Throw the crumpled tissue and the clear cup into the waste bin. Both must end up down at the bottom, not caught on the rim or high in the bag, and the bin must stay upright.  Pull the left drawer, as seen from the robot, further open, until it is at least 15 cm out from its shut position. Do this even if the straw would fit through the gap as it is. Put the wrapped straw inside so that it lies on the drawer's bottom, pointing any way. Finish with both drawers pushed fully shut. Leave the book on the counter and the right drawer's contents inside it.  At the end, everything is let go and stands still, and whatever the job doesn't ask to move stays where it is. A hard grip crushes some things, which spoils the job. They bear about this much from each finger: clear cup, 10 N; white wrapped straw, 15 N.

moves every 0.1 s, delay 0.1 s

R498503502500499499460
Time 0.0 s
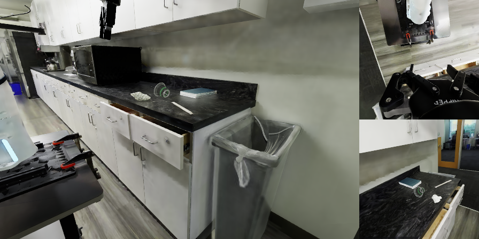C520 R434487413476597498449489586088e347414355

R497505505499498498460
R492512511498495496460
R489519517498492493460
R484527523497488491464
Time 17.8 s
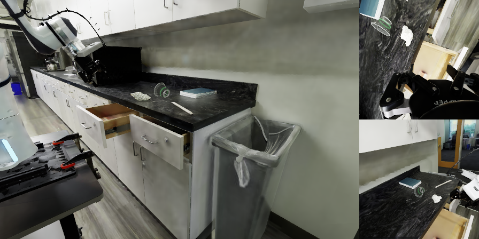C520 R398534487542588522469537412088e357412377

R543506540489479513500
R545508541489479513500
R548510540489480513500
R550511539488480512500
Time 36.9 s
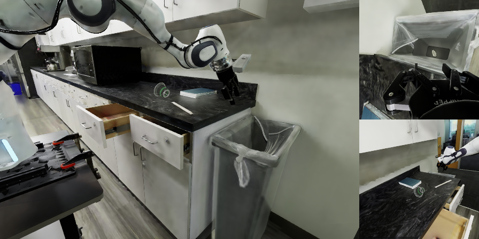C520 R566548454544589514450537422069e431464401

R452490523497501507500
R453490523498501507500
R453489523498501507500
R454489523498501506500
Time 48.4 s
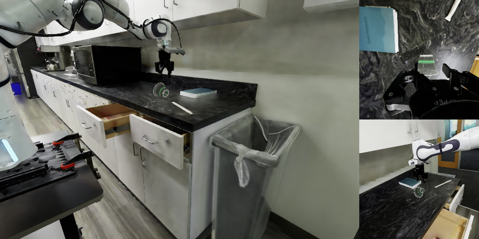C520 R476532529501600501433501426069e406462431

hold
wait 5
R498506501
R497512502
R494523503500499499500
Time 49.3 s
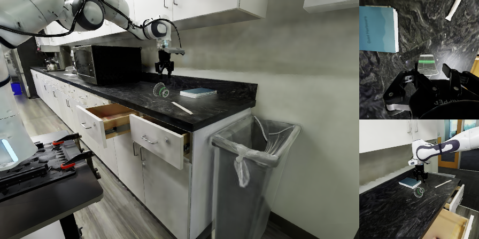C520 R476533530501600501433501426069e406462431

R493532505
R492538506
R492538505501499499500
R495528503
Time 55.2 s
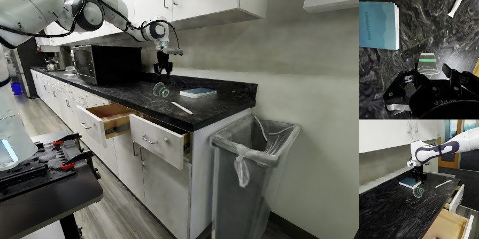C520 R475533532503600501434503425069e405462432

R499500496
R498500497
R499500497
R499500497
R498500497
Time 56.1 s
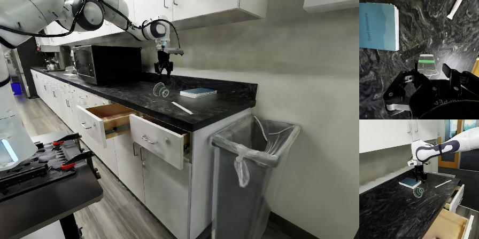C520 R475533531502600501434502424069e405462431

R498498500
R499498500
hold
hold
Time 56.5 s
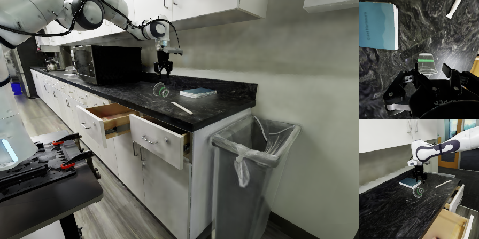C520 R474533531502600501435501424069e405461431

hold
hold
hold
hold
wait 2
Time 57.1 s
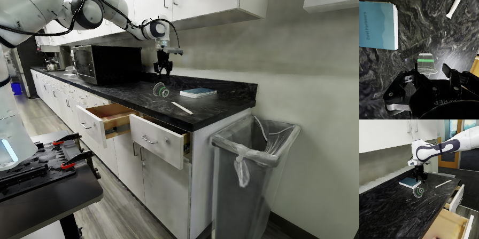C520 R474533531501600501434502425069e405461431

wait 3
R500507501
R500513501
R499524503499500501500
R498533504
R498538506
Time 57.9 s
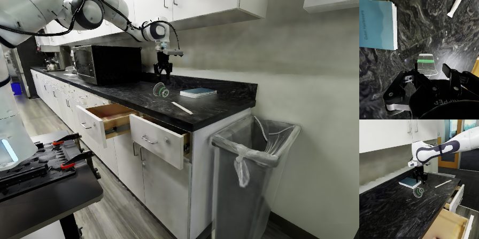C520 R474536531501600501435501424069e405462431

R498540508499500501500
R498531507
R499522507
R500515508
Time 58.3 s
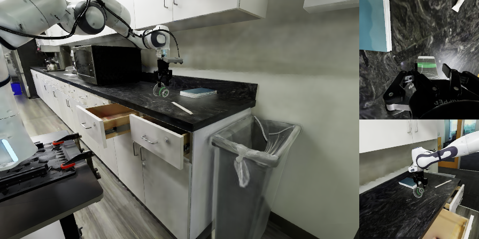C520 R473547531499600499435499424069e406465432

R500510509
R500508508
R500508508
R500509508
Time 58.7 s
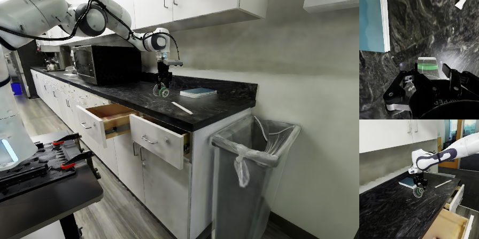C520 R473549531499600499435499424069e406467433

R500509508
R500510507
R500510507
R500510507
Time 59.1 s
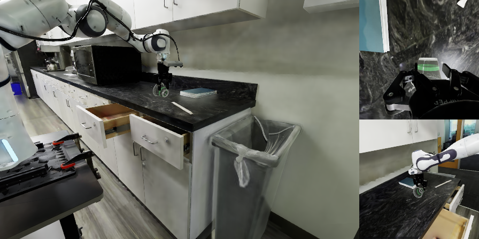C520 R473551531499600499435499424069e407468433

R499509507
R499509507
R499509507
R499510507
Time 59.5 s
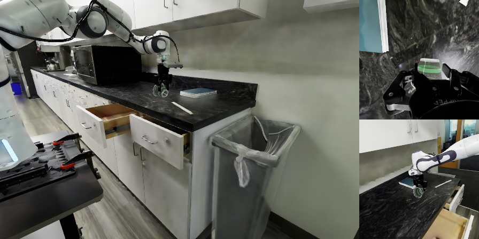C520 R473553532499600500435499424069e407468433

R499510506
R499510506
R499508506
R499509506
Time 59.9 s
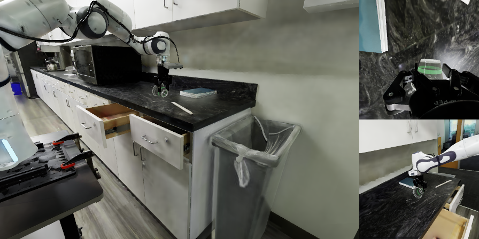C520 R473554532499600500435499424069e407469433

R499509506
R499509506
R499508506
R499508506
R500508506
R501505505
R503499503
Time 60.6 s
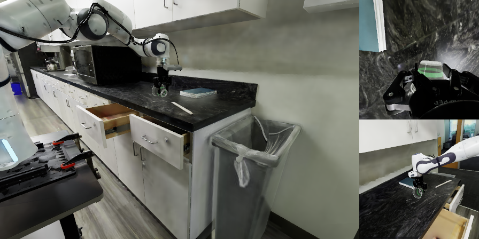C520 R472557533499600500435499424069e407470434

R504495502
R504494500
R503495498
R501498497
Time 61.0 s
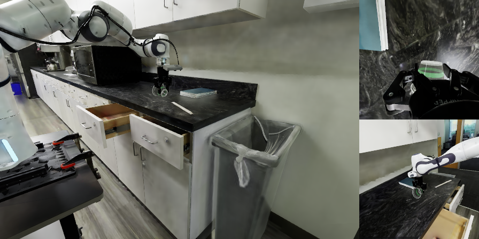C520 R472556534500600501435500424069e407472434

R500500495
R500501496
R500501497
R500501498
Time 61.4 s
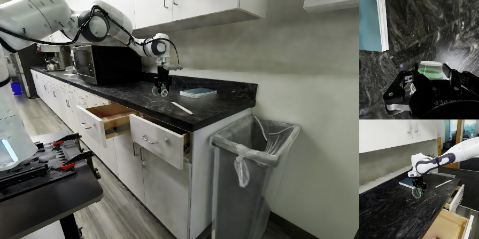C520 R473556534499600500434500425069e407472434

hold
hold
hold
hold
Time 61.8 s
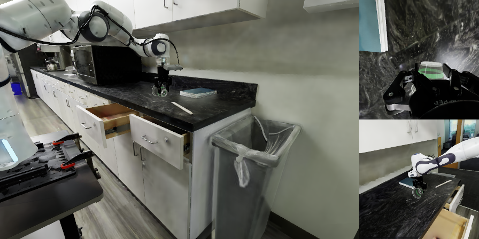C520 R473556533500600500435499424069e407472434

hold
R498499501
R497499501
R496499502500501500500
R495499502
R494499502
R494499502500502500500
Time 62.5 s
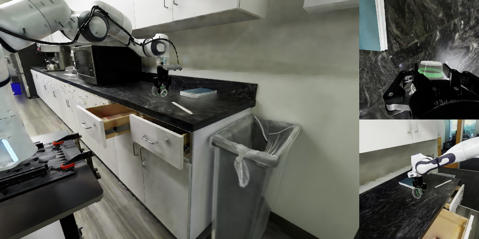C520 R472556534500600500434499425069e406472435

R495499501
R496499501
R498499500
R499499499
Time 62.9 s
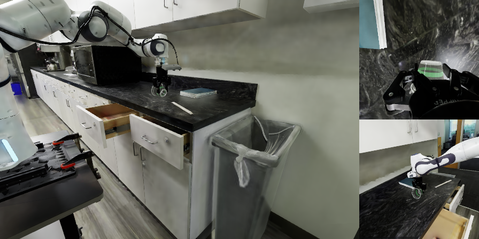C520 R470556535500600500433500426069e406472435

hold
hold
hold
hold
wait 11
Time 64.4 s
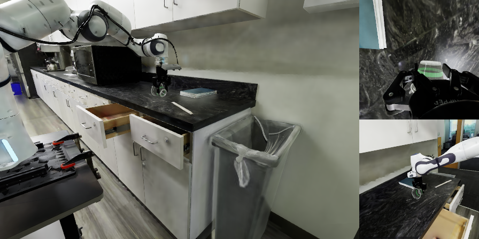C520 R470556534500600499433499426069e406471435

hold
hold
hold
R500501501500500500506
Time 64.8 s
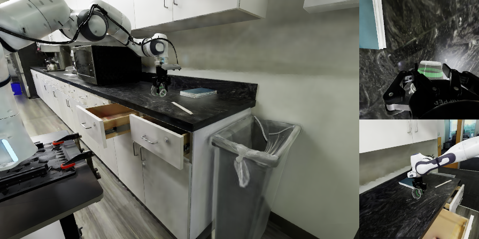C520 R470556534500600499433499426069e406471435

R500501501500500500506
R500501501500500500505
hold
hold
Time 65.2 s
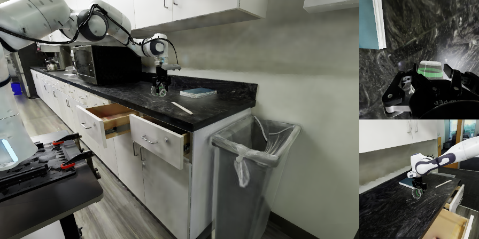C520 R470556534500600499433499426076e406471435

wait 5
R500500501500500500494
R500500501500500500494
R500500501500500500495
hold
hold
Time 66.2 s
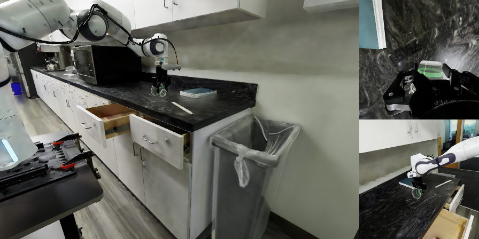C520 R470556535500600499433500426069e406471435

hold
hold
hold
hold
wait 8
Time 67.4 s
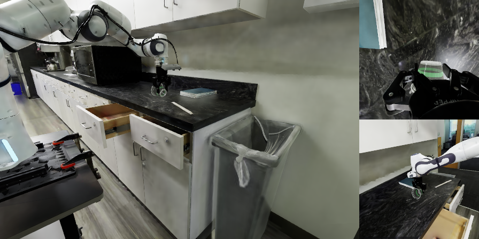C520 R470556535500600500433500426069e406471435

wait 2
R500500499500500500507
R500500499500500500507
R500500499500500500505
hold
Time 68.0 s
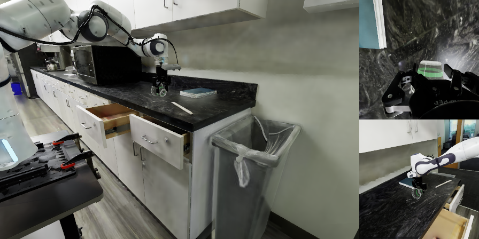C520 R470556535500600499433499426076e406471435

hold
hold
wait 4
R499500500500500500494
R499500500500500500494
